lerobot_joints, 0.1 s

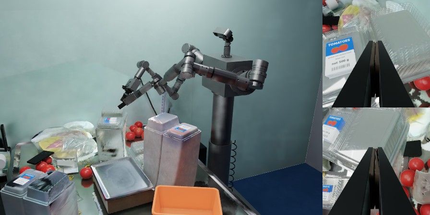R joints 121 -100 -65 -108 22 94 7, 567 -289 321, 64 27 -71, 10 -96 -28, 0. L joints -23 90 22 -74 -51 34 -96, 611 -163 318, 66 -43 -62, -59 -81 -7, 0. Camera 976 1617 969, -32 -88 -34, -94 34 0
{"right_j1.pos": 121.1, "right_j2.pos": -99.7, "right_j3.pos": -65.5, "right_j4.pos": -108.4, "right_j5.pos": 21.9, "right_j6.pos": 94.1, "right_j7.pos": 7.4, "right_grip.pos": 0, "left_j1.pos": -23.4, "left_j2.pos": 89.9, "left_j3.pos": 22.1, "left_j4.pos": -74.1, "left_j5.pos": -51.3, "left_j6.pos": 33.7, "left_j7.pos": -96.0, "left_grip.pos": 0}

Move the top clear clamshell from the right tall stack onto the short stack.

{"right_j1.pos": 124.3, "right_j2.pos": -97.4, "right_j3.pos": -63.5, "right_j4.pos": -102.3, "right_j5.pos": 23.1, "right_j6.pos": 92.1, "right_j7.pos": 5.2, "right_grip.pos": 0, "left_j1.pos": -23.1, "left_j2.pos": 93.6, "left_j3.pos": 24.2, "left_j4.pos": -64.5, "left_j5.pos": -60.3, "left_j6.pos": 29.1, "left_j7.pos": -87.9, "left_grip.pos": 0}
